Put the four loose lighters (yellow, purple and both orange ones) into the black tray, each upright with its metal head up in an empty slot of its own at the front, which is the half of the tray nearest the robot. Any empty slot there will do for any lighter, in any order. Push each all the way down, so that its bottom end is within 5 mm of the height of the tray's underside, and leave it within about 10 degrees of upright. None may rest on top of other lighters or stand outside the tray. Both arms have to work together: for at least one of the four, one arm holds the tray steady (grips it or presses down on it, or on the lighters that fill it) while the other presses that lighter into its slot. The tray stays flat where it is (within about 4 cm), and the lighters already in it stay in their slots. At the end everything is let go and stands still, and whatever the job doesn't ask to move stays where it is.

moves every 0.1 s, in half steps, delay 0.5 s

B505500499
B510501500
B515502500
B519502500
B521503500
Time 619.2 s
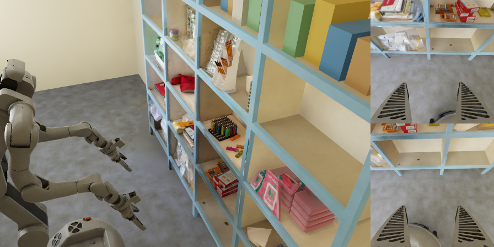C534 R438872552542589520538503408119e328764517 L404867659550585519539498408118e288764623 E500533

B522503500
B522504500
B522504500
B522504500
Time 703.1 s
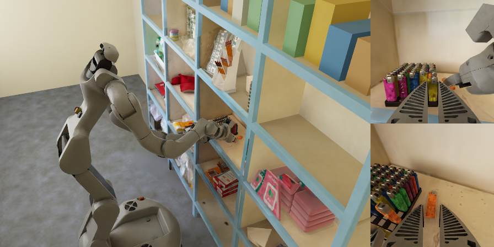C534 R577817664550565557575501433039e468755565 L552806668586515548549499413021e406763661 E500533

R500502500500500500474 L499502502499500502514
R500502500500500500474 L500496500500500500511
R502500501500500500488 L500498500500500500508
R502500501500500500492 L499496502
R502490501500500500492 L492494499
R500482500500500500492 L485494494
R497476490499498491490 L478496489488500502508
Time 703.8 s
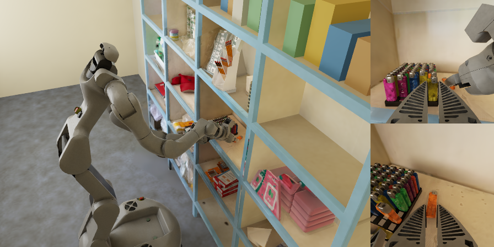C534 R577817664550565557575501434024e468755565 L552806668586516548549499413026e406763661 E500533

R497476480497496480490 L475498488478502502508
R496486477497496480490 L476500490478502502506
R490494477497496480490 L475500492477502504510
R490494472496494477490 L476498490474502505510
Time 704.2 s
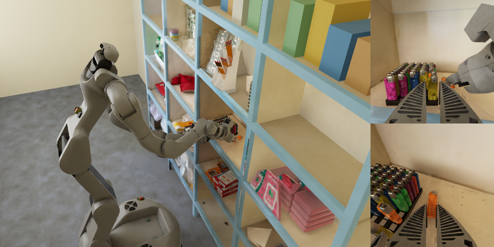C534 R576816664550565557575500434022e468755564 L551806668586516548549499413030e404763661 E500533

R487500473497494480490 L477496493477502504506
R490500470497496480490 L477498493478502502500
R488498470496496477490 L478496491475502503500
R486500471496494479490 L478494491475502503500
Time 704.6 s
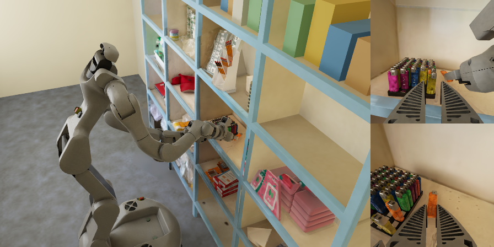C534 R576811662556559558576491436022e464757558 L547806664587524544547488413038e396765660 E500533

R486500471497494480490 L489488489475502503500
R488498470498494478490 L500486489475502503500
R487500473497494480490 L506482490478502502500e501500503
R487500473496494479490 L513482490478502502500e510500506
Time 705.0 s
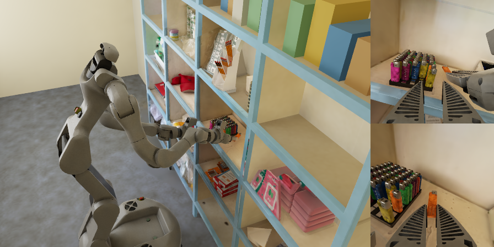C534 R574810658562551560576478439022e458759549 L543806662587533537546475415044e389765658 E500533

R486498471496496477490 L519482495475502503500
R487500473497496480490 L522480498478500502500
R485502473497494480490 L523478496478500502500
R486498471496494477490 L525478497476502501500
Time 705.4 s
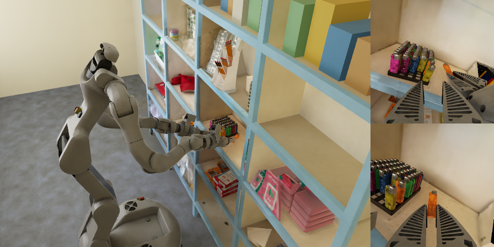C534 R571809653566542562575465443022e453760541 L541804658586542529545461420044e385765657 E500533

R488500471497496480490 L524476499476502501500e526500517
R487500473497496480490 L523476496476502501500e528500522
R485496473498494478490 L525476503478500502500
R486496475497494480490 L523478503480500501500
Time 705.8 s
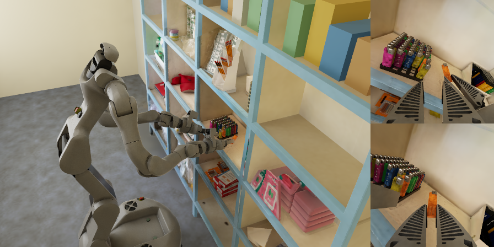C534 R568807649570533564571453447022e449759535 L544803656585549520546450426044e387765658 E500533

R486494475497494480490 L525476497478502502500
R485488477496494477490 L522478498475502503500e531498519
R487490480497496480490 L523478496476502501500e529498524
R486482486497494475490 L525480503475502503500
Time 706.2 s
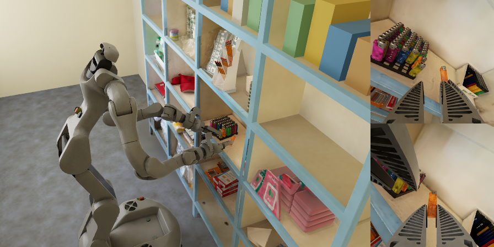C534 R565806644572523566564441450022e446758530 L547800653584553509546438436044e392765659 E500533

R485472490497492471490 L528480500468502505500
R489474496498496482490 L526478495480502501500
R495480502500500494490 L518484498e517498522
R496486505 L511492500e508498529
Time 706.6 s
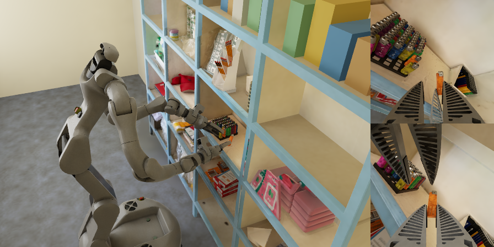C534 R562804640571513569556431454022e445757527 L551796651583555498546429447044e397765660 E500533

R497492501 L508498512
R499492502 L506496511
R499492502 L506494507
R501492498 L507496505
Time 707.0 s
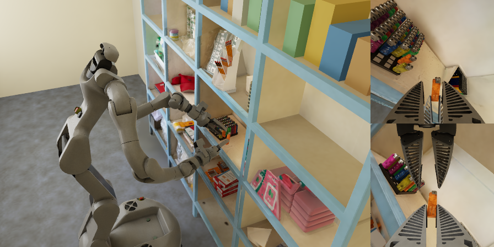C534 R558800639570504572548423457022e445757526 L555793650582556487546422457044e403764662 E500533

R503494499 L505496504e503498519
R503494499 L504496506e502500522
R503494499 L503500514
R503494499 L502500512
